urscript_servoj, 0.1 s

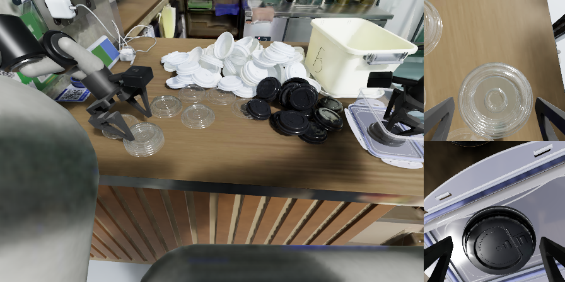R joints -87 72 -84 -93 31 36 -61, 450 -368 35, 7 14 -99, 85 -53 -1, 87. L joints -49 87 -42 -117 26 1 -79, 421 229 58, -13 -49 -86, -97 23 2, 82. Torso joints 697. Base. Camera 64 62 373, 70 0 -72, 1 -100 1
servoj([-1.5163, 1.2619, -1.4716, -1.6159, 0.5408, 0.6199, -1.0659]) # right
rq_move(9) # right
servoj([-0.8516, 1.5128, -0.7336, -2.0503, 0.4575, 0.0098, -1.3837]) # left
rq_move(23) # left
set_torso([0.697])
set_base([0.000, 0.000, 0.0000])

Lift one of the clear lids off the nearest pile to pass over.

servoj([-1.5684, 1.2667, -1.4654, -1.6159, 0.5290, 0.6405, -1.1347]) # right
rq_move(11) # right
servoj([-0.8385, 1.5141, -0.7473, -2.0665, 0.4390, 0.0098, -1.3512]) # left
rq_move(24) # left
set_base([0.000, 0.000, -0.0007])
